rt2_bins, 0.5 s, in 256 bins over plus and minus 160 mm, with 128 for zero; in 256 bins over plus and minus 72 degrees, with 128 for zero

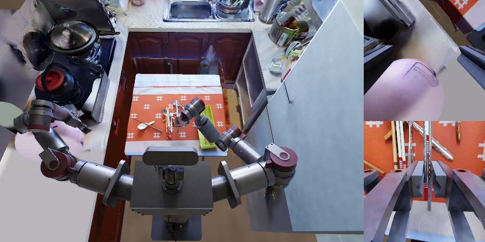R 401 -13 81, 33 12 -94, 8 -99 -10, 10. L 299 484 275, 27 2 -96, -66 -72 -20, 82. Camera -200 -30 1222, 49 0 -87, 1 -100 1

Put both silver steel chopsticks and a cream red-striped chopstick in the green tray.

0 124 110 129 125 128 128 255 128 128 128 128 128 128 1
